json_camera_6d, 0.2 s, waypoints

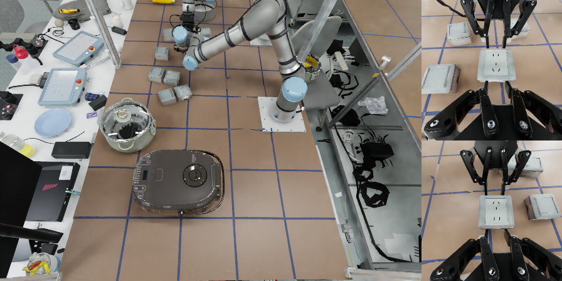R -153 -679 1466, -7 80 59, -100 -8 -1, 43. L -158 -579 1414, 0 -10 99, 100 8 1, 44. Camera 1033, 5 -48 -87
{"right": {"position": [-0.153, -0.679, 1.466], "rotation": [-0.044, 0.593, -0.804, -0.996, -0.084, -0.008], "gripper": 0.043}, "left": {"position": [-0.158, -0.579, 1.414], "rotation": [0.079, -0.991, -0.104, 0.997, 0.079, 0.006], "gripper": 0.044}}

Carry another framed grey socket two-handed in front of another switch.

{"right": {"position": [-0.175, -0.668, 1.466], "rotation": [-0.021, 0.589, -0.808, -0.998, -0.065, -0.021], "gripper": 0.044}, "left": {"position": [-0.179, -0.573, 1.415], "rotation": [0.067, -0.992, -0.108, 0.998, 0.066, 0.020], "gripper": 0.043}}
